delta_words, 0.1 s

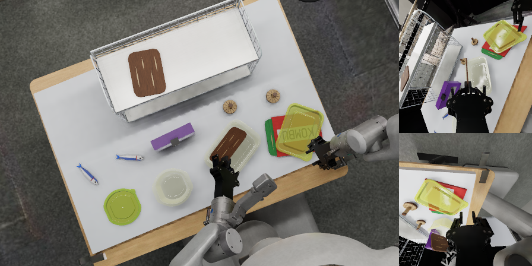R 319 1303 38, -24 96 -16, 47 -3 -88, 29. L 73 1255 23, 9 63 77, 67 53 -52, 4. Camera 1378, 0 100 8, 100 0 0

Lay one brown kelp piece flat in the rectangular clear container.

R open 1 L right 1 up 1 away 2 tipaway 0 close 4
